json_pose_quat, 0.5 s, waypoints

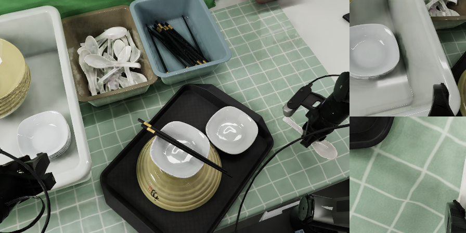R 184 -400 43, -2 1 -100, 48 -87 -2, 16. L 237 207 252, 70 -34 -63, -25 -94 23, 29. Camera 7 21 749, 43 -14 -89, -31 -95 0
{"right": {"position": [0.184, -0.400, 0.043], "rotation": [0.009, -0.968, -0.251, 0.007], "gripper": 0.016}, "left": {"position": [0.237, 0.207, 0.252], "rotation": [0.157, 0.901, -0.072, 0.398], "gripper": 0.029}}

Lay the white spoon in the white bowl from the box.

{"right": {"position": [0.215, -0.337, 0.083], "rotation": [0.012, -0.969, -0.248, 0.009], "gripper": 0.000}, "left": {"position": [0.237, 0.206, 0.253], "rotation": [0.157, 0.901, -0.071, 0.398], "gripper": 0.030}}
